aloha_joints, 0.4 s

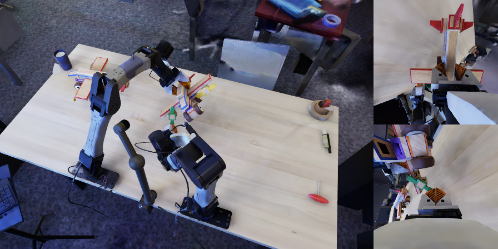R joints 59 92 27 31 42 79, 293 1 63, 89 17 -43, -22 -65 -73, 0. L joints -16 127 119 -62 32 -58, 459 6 148, 13 -60 -79, 54 -63 56, 31. Camera -246 -248 1037, 51 17 -85, 32 -95 0
[-0.282, 2.216, 2.085, -1.084, 0.565, -1.014, 0.33, 1.026, 1.613, 0.476, 0.540, 0.730, 1.374, 0.00]

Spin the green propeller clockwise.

[-0.281, 2.216, 2.085, -1.082, 0.565, -1.013, 0.00, 1.108, 1.645, 0.712, 0.328, 0.843, 1.467, 0.00]
